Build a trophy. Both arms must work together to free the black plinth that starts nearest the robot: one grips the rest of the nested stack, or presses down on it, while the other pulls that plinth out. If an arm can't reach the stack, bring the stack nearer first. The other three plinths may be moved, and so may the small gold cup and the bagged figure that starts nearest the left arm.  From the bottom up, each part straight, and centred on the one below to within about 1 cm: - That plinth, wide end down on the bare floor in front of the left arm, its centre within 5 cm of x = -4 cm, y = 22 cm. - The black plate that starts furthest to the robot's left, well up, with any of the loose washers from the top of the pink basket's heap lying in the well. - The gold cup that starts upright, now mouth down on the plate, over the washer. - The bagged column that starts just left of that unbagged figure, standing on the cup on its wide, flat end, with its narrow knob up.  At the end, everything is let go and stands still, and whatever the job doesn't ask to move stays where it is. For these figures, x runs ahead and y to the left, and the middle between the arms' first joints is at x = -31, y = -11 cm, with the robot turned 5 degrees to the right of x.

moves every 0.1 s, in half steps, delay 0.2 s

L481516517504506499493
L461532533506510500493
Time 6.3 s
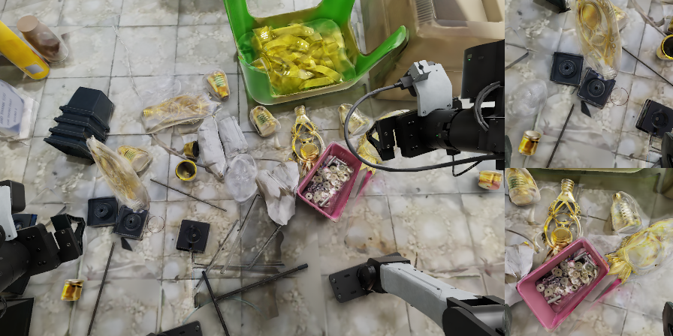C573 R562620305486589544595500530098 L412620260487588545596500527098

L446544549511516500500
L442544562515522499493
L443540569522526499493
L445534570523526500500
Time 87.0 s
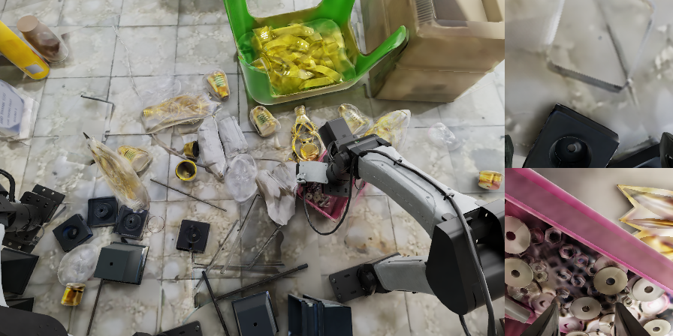C573 R549690295500600500507500600037 L367678272476597510542501591096

L509520486494560494500
L510522484492560493500
L512522485492562493500
L512520490494546494500
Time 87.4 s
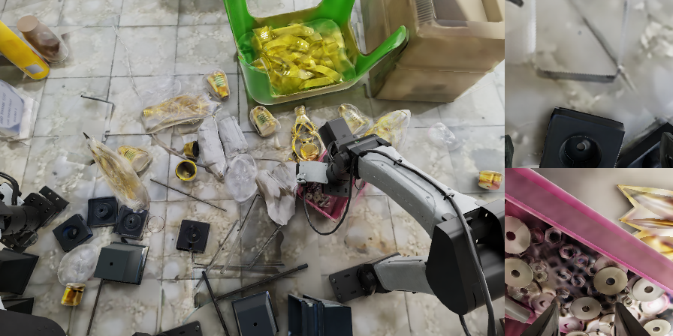C573 R549690295500600500507500600037 L368678272480597514564502577096

L512518490496530492500
L512518490496518492500
L510518489496510492500
L509518486496506492500
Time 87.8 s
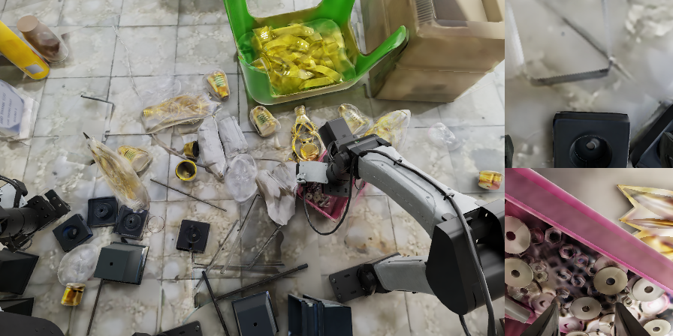C573 R549690295500600500507500600037 L368678272483597516576503565096

L509518486496504492500
L509518486496504492500
L508516490498502495500
L506512494
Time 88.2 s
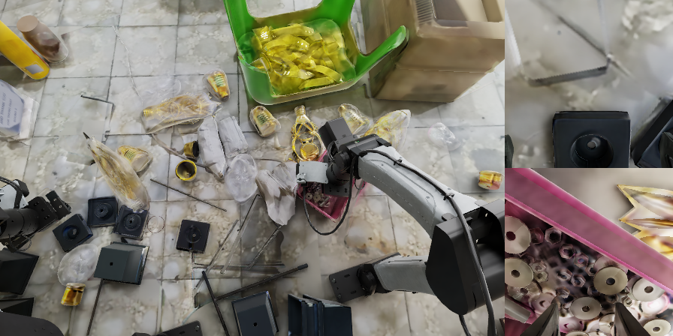C573 R549690295500600500507500600037 L369679271484597516578502563096

L505508498
hold
hold
hold
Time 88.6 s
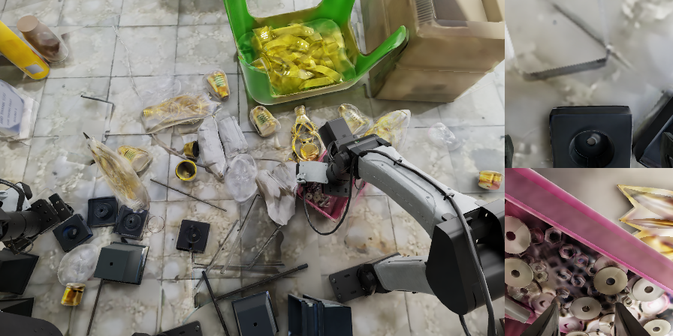C573 R549690295500600500507500600037 L370680270486598515578501562096

L501522496496500494500
L505538493492500493500
L505544493491500490500
L505550491489500490500
L505548491489500490500
L505542493490500492500
L502538494492500493500
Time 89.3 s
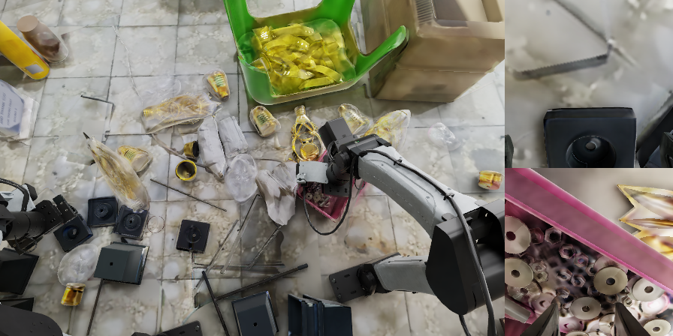C573 R549690295500600500507500600037 L370685270489599513578501562096

L502530494493500495500
L502530494493500495500
L502530494493500495500
L502534494494500494500
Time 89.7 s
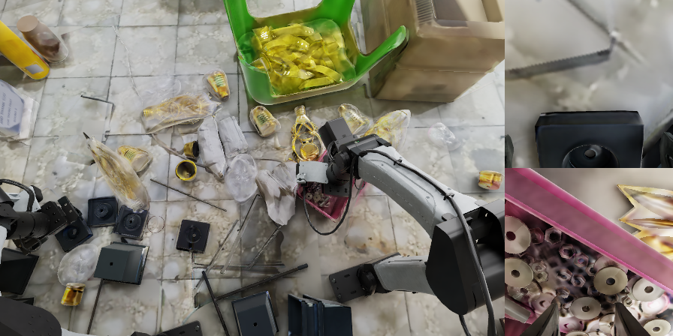C573 R549690295500600500507500600037 L371688269492599510578500562096

L502532494494500494500
L501526496495500496500
L501520496
L499518497
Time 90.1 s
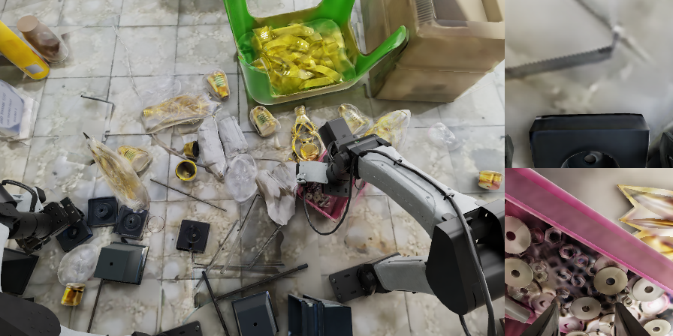C573 R549690295500600500507500600037 L371691269493599508578500562096

L499518497
L499518497
L499518497
L501516498
L499508497
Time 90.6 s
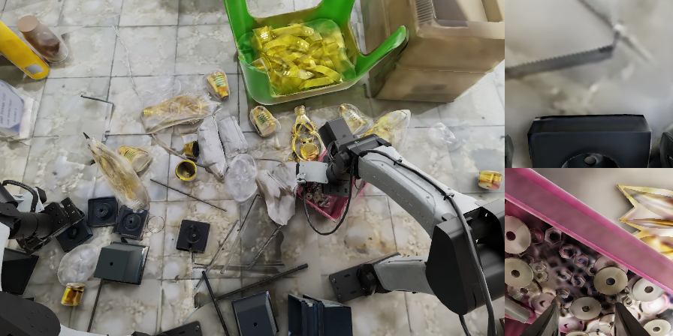C573 R549690295500600500507500600037 L371692268494600507578500562096

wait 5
R500504500
R499510502
R499516502
R499520504
R498516506
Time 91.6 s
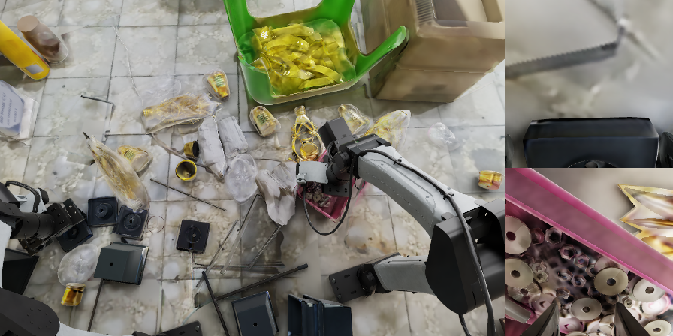C573 R549691295500600499507501600037 L371693268495600507578500562096

R498516506
R498516506502500501464 L500500500500500500460
R498514506502500501464 L500500500500500500460
R500516500500500500484 L500500500500500500460
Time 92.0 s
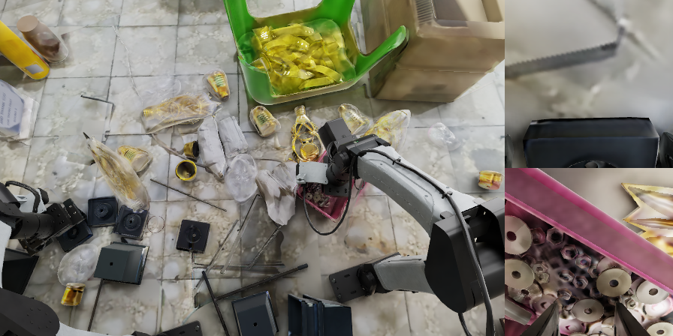C573 R549691295500600499507501600027 L371693268495600507578500562087

R501514498500500500484 L500500500500500500460
R501514498500500500484 L500500500500500500460
R501514498 L500500500500500500460
R501484498 L500496500
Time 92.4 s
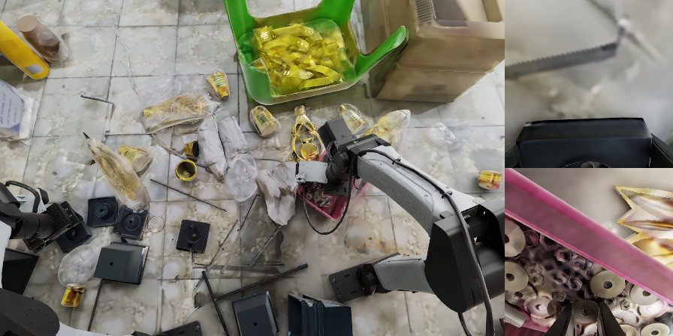C573 R549691296500600500507500600017 L371693268495600507578500562074

R501454498 L499492502501500503490
R501426498 L497486503
R499428502 L497488503
R492410504505500504490 L494476504504500506490
R489402494505500504490 L493464508507500509490
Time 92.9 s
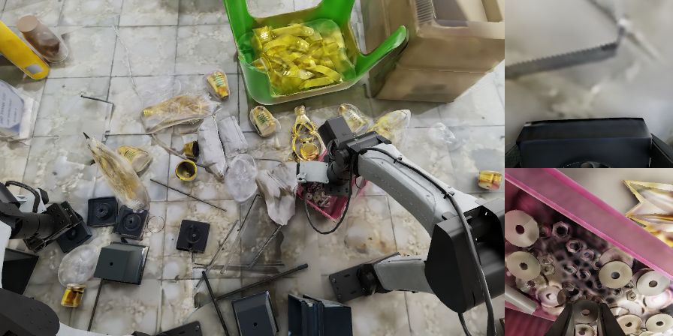C573 R549686295501600498507502600017 L371693268495600507578500562074

R486390493504500506490 L490454511511500510490
R454388475505500515490 L486426514515500516490
R423394453505500523490 L483398517522500521490
R405420438502500529490 L495382509519504519490
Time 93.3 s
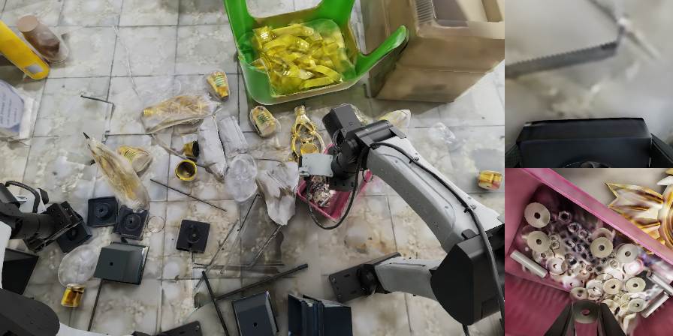C573 R548674296500600500507501600017 L371692268494600507578500562074

R405440440502504530490 L511382500514510514490
R408456448502506530490 L524394492506514506490
R433466467502508524490 L525422490501512503490
R432468469503508527490 L534426487500518500490
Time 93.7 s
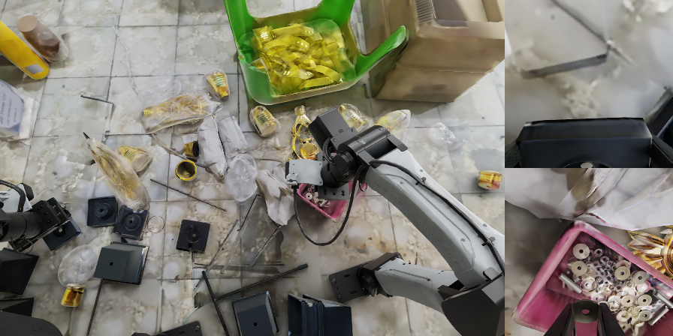C573 R535667287490599499504501600017 L371679269487598515580502560074

R424470468506508530490 L545422487502524501490
R408468460509504535490 L557412484502530501490
R424468475508504531490 L546422491504524501490
R422468480509506533490 L555438490503528499490
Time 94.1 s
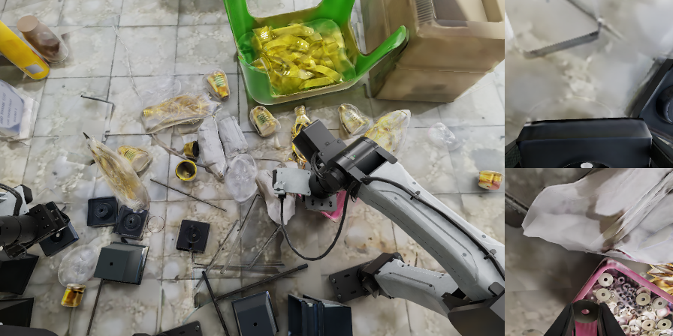C573 R526666280483598498505503600017 L374673265489598513584503554074

R416466480509506535490 L564454489501532498490
R399464468509504539490 L573456486499538496490
R420464480509504533490 L564462489501530496490
R418462481509506535490 L562466486501530496490
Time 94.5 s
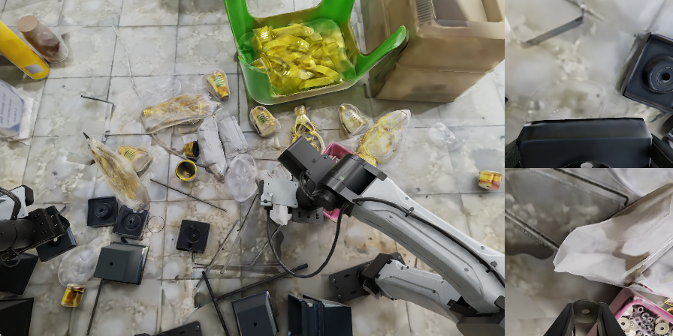C573 R517665275475597498505504600017 L380668263490599513590504542074

R412460479510506538490 L567472484499532496490
R397458467508504541490 L577474481498538495490
R416458478508504537490 L562470488501530496490
R413454481507504539490 L560472486502530494490
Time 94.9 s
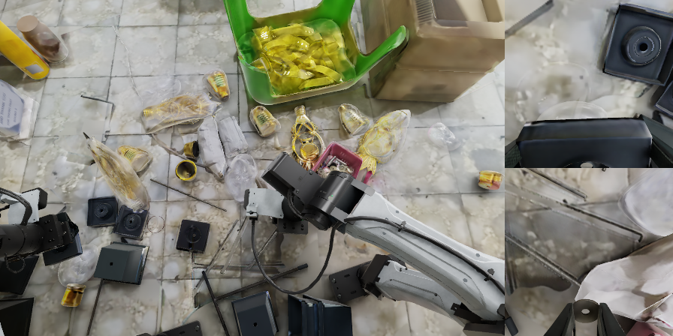C573 R508665270468595499506503600017 L385667261492599512595504532074

R407454479508504541490 L564474483500532494490
R395452466510502544490 L576474478498536493490
R414456478507504539490 L565474485500530494490
R412452483507506539490 L564474483500530494490
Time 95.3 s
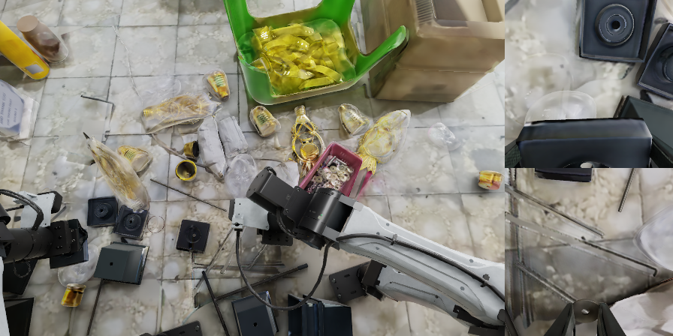C573 R499664265459591500505503600017 L391666259495599511598503518074

R406452483508506541490 L567476479500532494490
R391452471510504544490 L577478475498536493490
R412460483509504535490 L564476481500528494490
R411460487509506535490 L560486481500524494490
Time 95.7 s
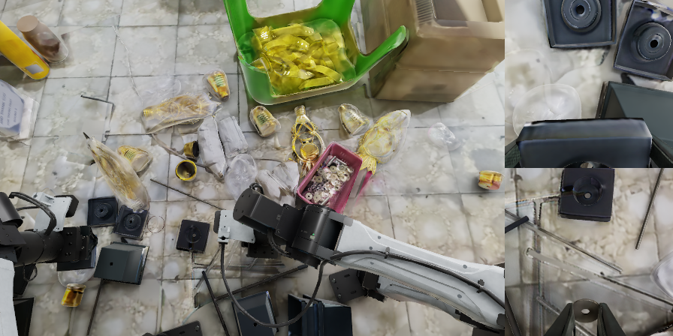C573 R487662258448585500504503600017 L399666256498600510600502502074

R405456485508508537490 L561496479500520494490
R391452473508506541490 L568504476498522493490
R411452483507506539490 L554494485501518496490
R405444487508506541490 L543498492505512498490
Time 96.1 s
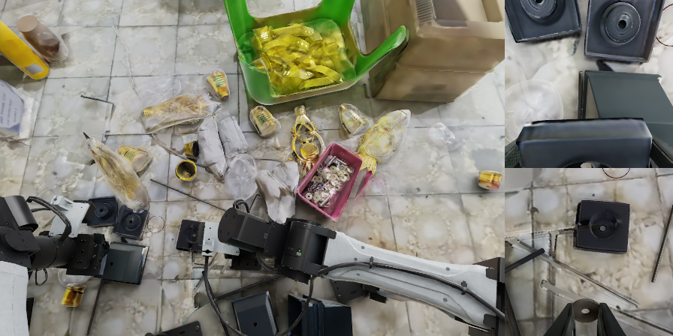C573 R478663253441581500504503600017 L406667253501600507600500492074

R399440485508508543490 L538506495507506498490
R391442473508506543490 L538514495507504498490
R406440479507504541490 L528504504511502500490
R409426486506506543490 L520494509511502500490
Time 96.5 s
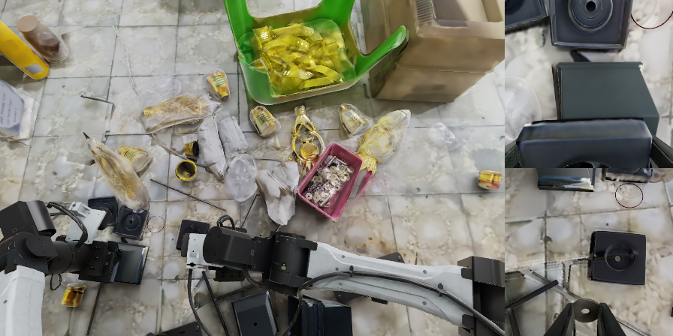C573 R469664248436577501504502600017 L411671250502600504599498487074

R411418493507506545490 L518494509507500498490
R412418490506506543490 L516492508505500498490
R419422488505504540490 L516492508505500498490
R427422491505504538490 L516492508505500498490
